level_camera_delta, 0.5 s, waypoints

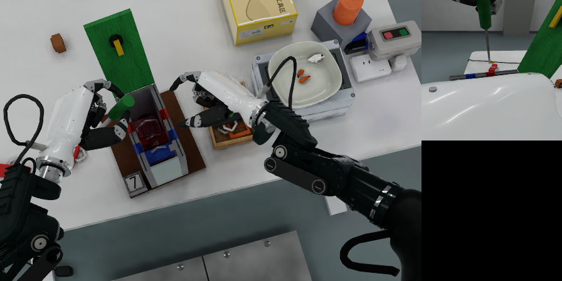R -61 917 343, -96 17 -22, -22 0 98, 63, tips -27 113 162, -28 192 176, -33 125 126, -53 131 115, -72 137 105. L -141 819 310, 84 40 36, -32 -16 93, 20, tips 29 121 194, 31 179 204, 39 130 153, 60 135 147, 81 139 140. Camera 1118, 0 96 29, 100 0 0

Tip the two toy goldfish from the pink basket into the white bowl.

R500500500500500500505t500501500i500500500 L480555481494505529480t500499500i500499500
